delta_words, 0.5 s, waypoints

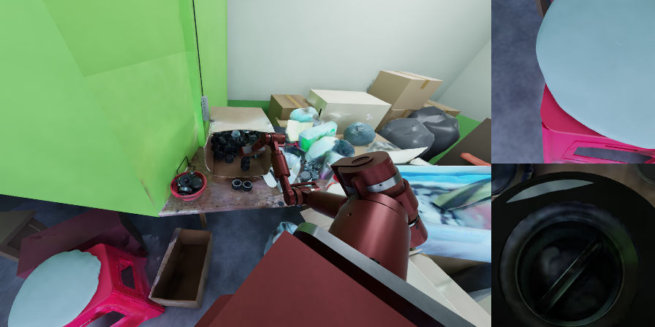R 49 610 786, -26 79 55, 92 2 40, 60. L -669 709 -10, -55 68 50, 68 1 73, 74. Base. Head -47 43. Camera 739, 5 65 76, 100 -7 0

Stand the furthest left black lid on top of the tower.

R down 4 away 1 tipaway 0 close 10 L right 0 B500500500
